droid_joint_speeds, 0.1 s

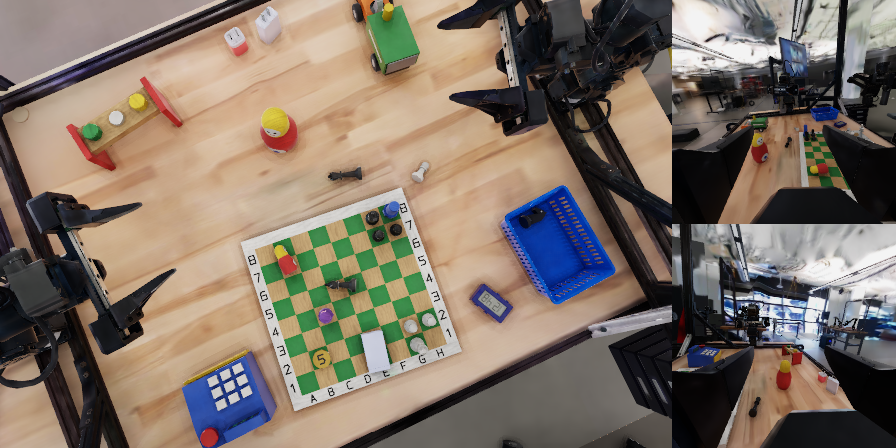R joints -6 15 1 20 8 -6, 50 -213 227, 24 96 14, 96 -26 10, 80. L joints 1 21 6 15 -2 7, 8 195 214, 4 -100 0, -99 -4 -11, 80. Camera -115 16 704, 10 -5 -99, -42 -91 0

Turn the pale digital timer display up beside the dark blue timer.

[0.00, 0.00, 0.00, 0.00, 0.00, 0.00, 0.00, -0.14, 0.32, 0.14, -0.08, 0.06, -0.09, 0.00]
